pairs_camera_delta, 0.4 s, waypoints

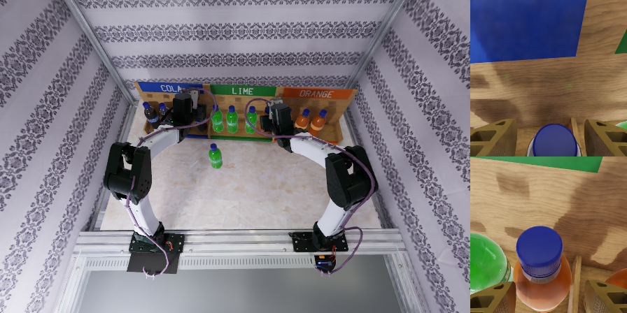R 152 -171 902, -11 -49 87, 99 -15 4, 48. L -166 -223 909, 14 -55 82, 99 13 -8, 48. Camera 848, -1 -49 -87

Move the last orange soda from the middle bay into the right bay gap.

R: position x=-10 y=-34 z=-6 rotation rx=+4.5 ry=-2.1 rz=+0.0 grip=-1 | L: position x=+8 y=-11 z=-44 rotation rx=+1.1 ry=+2.9 rz=+0.7 grip=+1
